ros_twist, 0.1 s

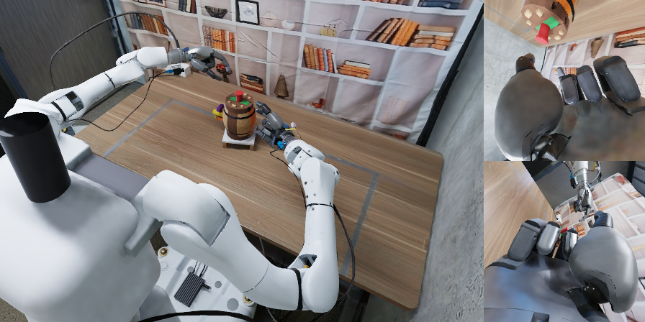R 523 -106 329, 10 95 30, -48 -22 85, 48, tips -66 -135 233, -63 -195 232, -28 -136 138, -7 -141 132, 7 -152 120. L 676 116 308, 0 -71 -70, 100 0 0, 52, tips -71 136 222, -71 200 222, -32 148 125, -15 158 120, 5 162 111. Camera -231 -439 965, 60 31 -73, 46 -89 0

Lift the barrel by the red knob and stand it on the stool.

finished: true
